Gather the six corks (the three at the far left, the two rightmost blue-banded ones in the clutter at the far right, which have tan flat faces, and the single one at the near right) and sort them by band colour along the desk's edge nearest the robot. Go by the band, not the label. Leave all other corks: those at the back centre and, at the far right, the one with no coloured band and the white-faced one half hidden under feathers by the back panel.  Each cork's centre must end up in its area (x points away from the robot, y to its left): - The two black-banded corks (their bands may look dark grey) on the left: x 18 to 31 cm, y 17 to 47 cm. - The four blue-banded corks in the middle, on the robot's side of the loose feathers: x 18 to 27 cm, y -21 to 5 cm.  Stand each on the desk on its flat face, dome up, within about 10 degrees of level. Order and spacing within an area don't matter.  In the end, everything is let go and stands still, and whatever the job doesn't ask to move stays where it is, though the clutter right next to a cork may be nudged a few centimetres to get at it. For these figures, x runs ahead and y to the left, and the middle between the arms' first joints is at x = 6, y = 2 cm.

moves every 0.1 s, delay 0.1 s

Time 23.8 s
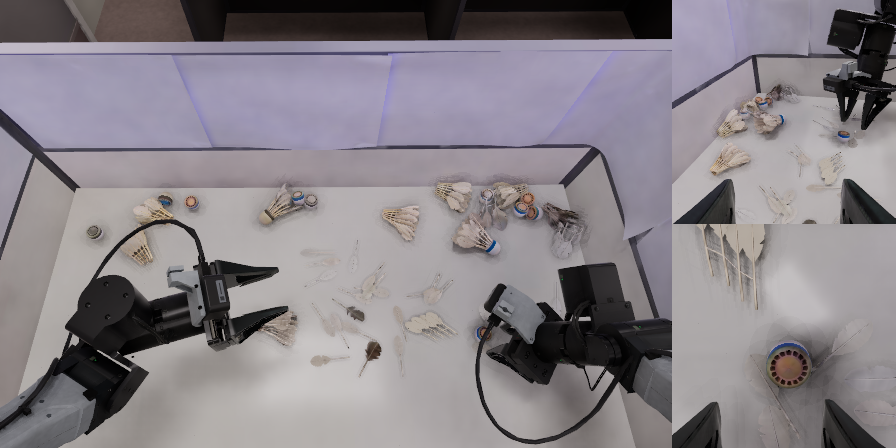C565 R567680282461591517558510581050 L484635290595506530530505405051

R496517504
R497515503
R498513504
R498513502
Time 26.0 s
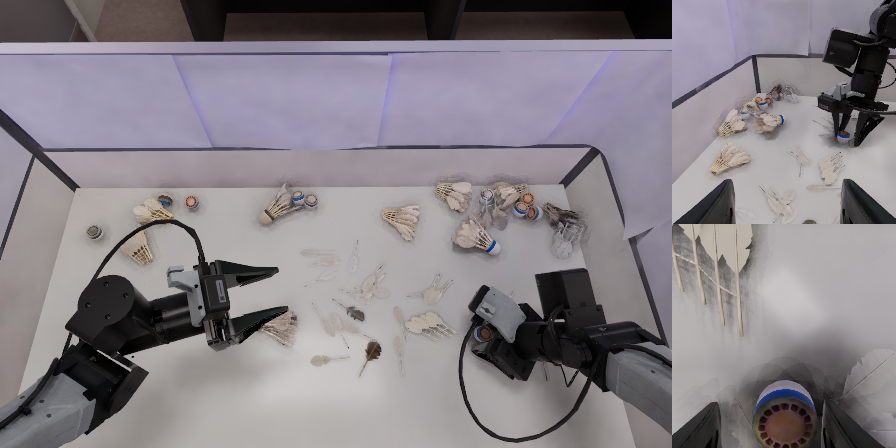C565 R565688283461590518558509581050 L484635290595506530530505405051

R500502498
R500502498
R501502498
R501502498
R501502498
R501502498
R501502498
R500502498
R500502498499500500495
R501502498499500500495
R500502498498500500490
R500502497498500500490
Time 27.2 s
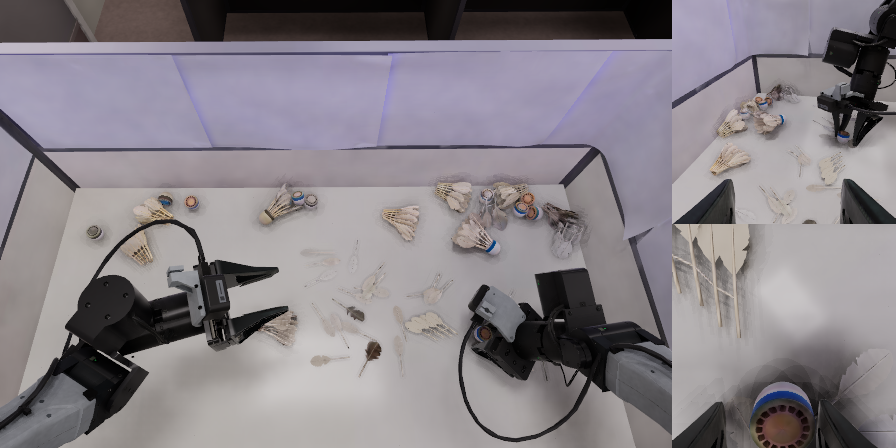C565 R565688284461590519559508581040 L484635290595506530530505405051

R500502497498500500490
R500502496498500500490
R500502496498500500490
R501501496498500500490
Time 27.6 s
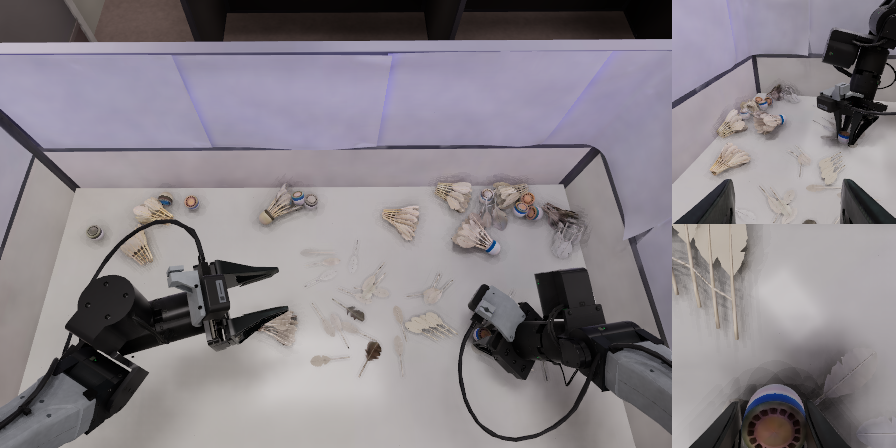C565 R565688284461590519559508581025 L484635290595506530530505405051

R500501496498500500490
R500501496498500500490
R500501496498500500495
R500501496498500500495
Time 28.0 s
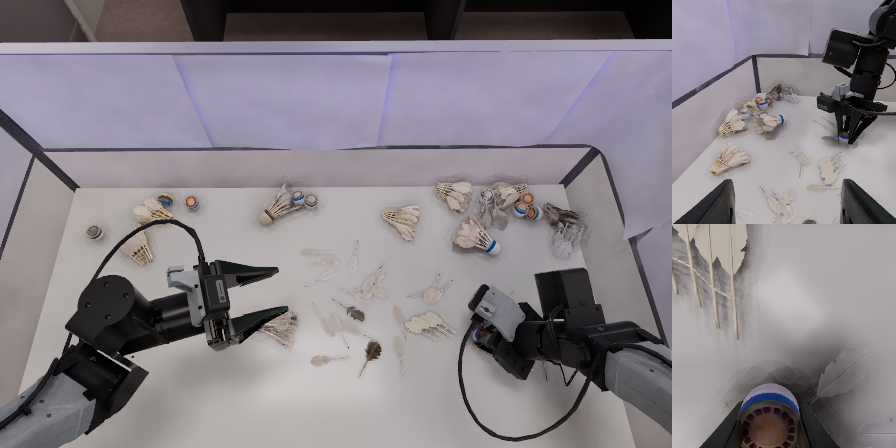C565 R565688284461590519559508581024 L484635290595506530530505405051

R501495496498500500495 L502500500500498499500
R502489495498500500505 L504500499500496498500
R503474495 L505500499500495497500
R504459495 L503502500499494496500
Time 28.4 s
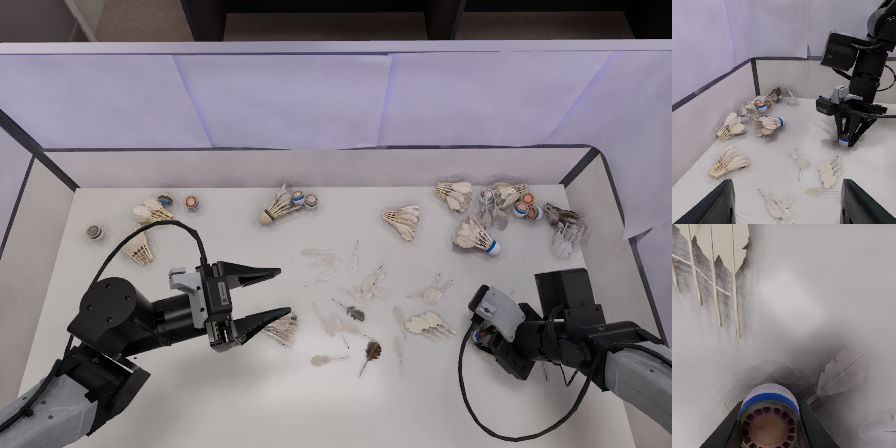C565 R565688282462591516559511580024 L486634289595504530530506405051

R502458501 L500504501498494497500
R503453504503499501500 L498504502498495498500
R504454500 L498503502498497499500
R504457499 L497503501
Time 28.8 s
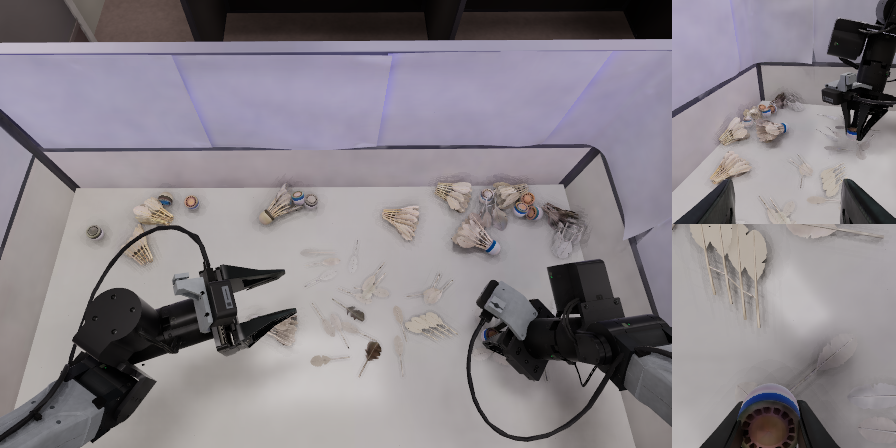C565 R566677282462591515559511580024 L486634289594502534533506406051

R497454501499499504500 L498504501
R490454500497500507500 L498505501
R478459502492501513500 L498505500
R468465502488503517500 L498504501
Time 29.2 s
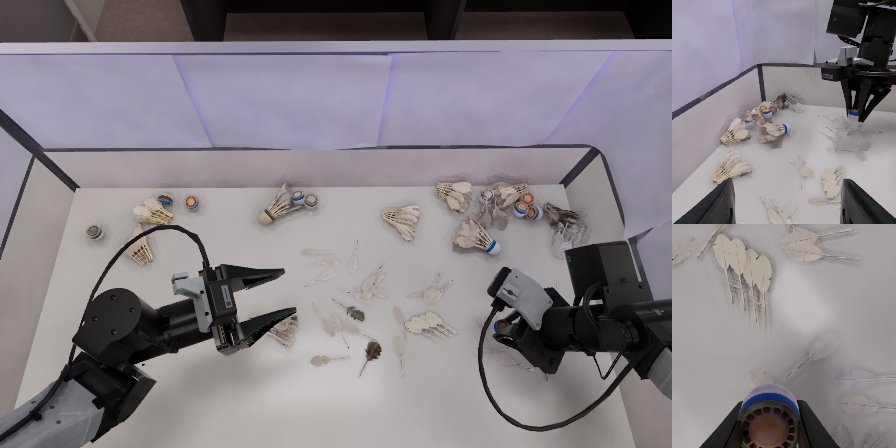C565 R565664284459590515559514580024 L486634289594502534533505406051

R461472502484504521500 L498505501
R455474501482504523500 L498504501
R453471503482505524500 L498504500
R452468505483505525500 L498504500
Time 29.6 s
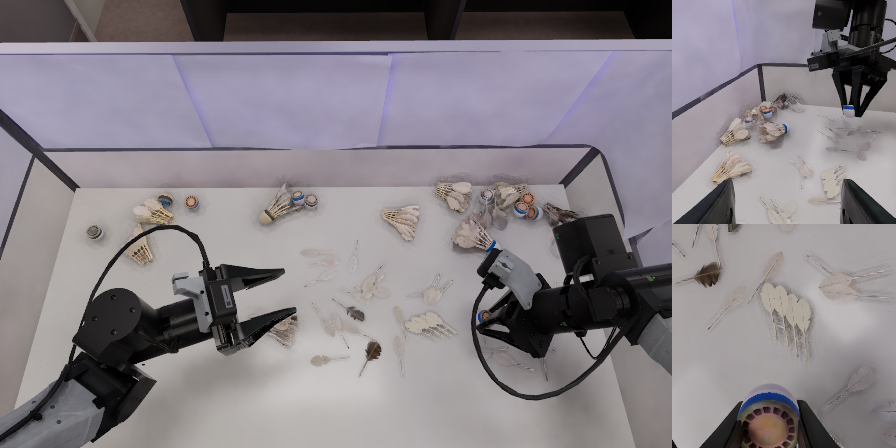C565 R552659285443582499557540571024 L486634289594502534533505406051

R452467505483505526500 L498504501
R453467505483505526500 L498504501
R453466506483506526500 L498504500
R452465507483506526500 L498504500
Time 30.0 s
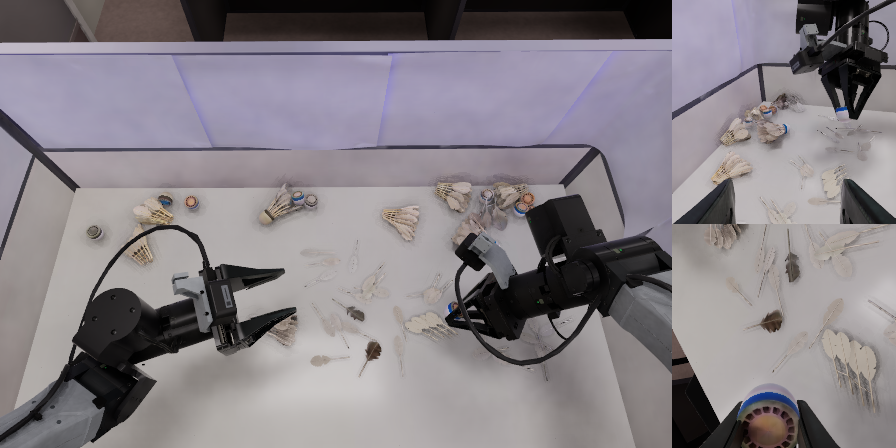C565 R540654286427568489551564558024 L486634289594502534533505406051

R452464509484506527500 L498504500
R452463512485505527500 L498504500
R453462514485505527500 L498504500
R453461515486505527500 L498504500
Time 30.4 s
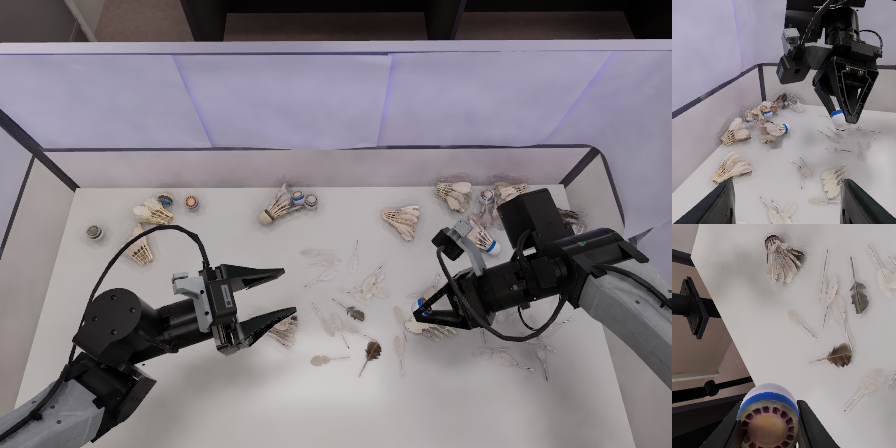C565 R528650287416552483541581542024 L486635289594503534534505406051

R453460516486505528500 L498503500
R454460515486505528500
R455463513485504528500
R456461513486504527500
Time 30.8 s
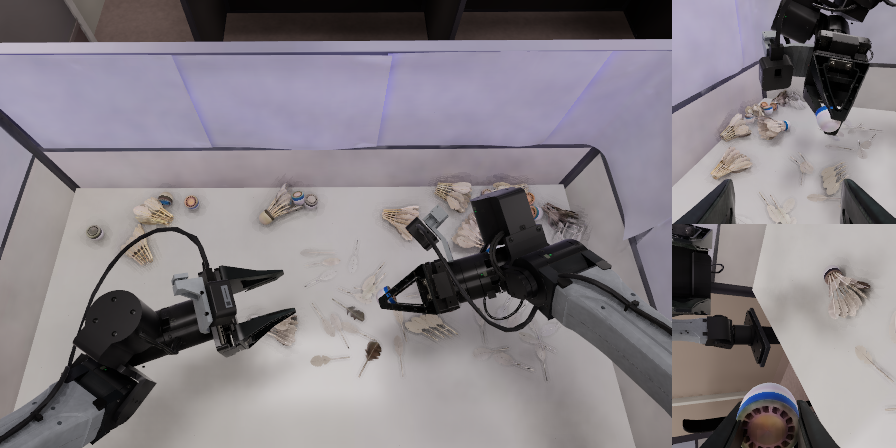C565 R515645289406530482526594521024 L486635289594503535535504406051

R468461513493502522500
R470461513495502521500
R471462511496501520500
R473465508497501519500
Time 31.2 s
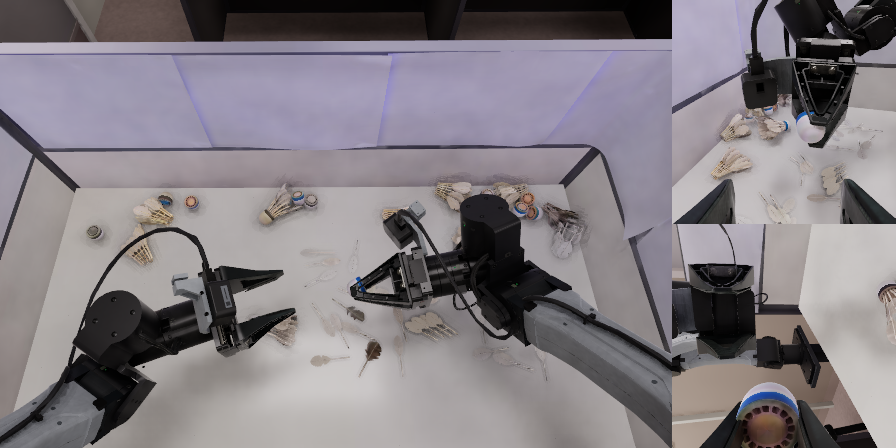C565 R504640292402510483510599505024 L486635289594503535535504406051

R482468505500501515500
R486471504502502513500
R488475504504502511500
R487481504504502509500
